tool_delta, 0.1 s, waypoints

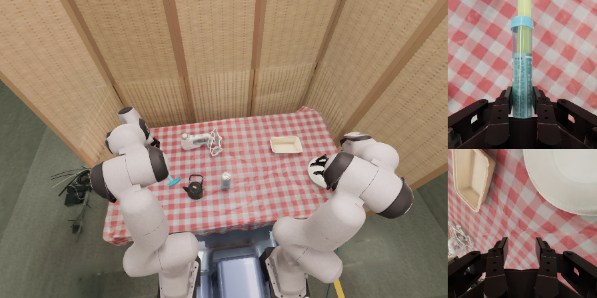R 482 1079 587, -60 76 25, 44 58 -69, 37. L -395 1075 665, 16 98 -14, -76 3 -65, 25. Camera 1212, 0 83 55, 100 1 0

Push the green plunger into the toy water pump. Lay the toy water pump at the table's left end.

R573559465511495477499 L493578520491500526475
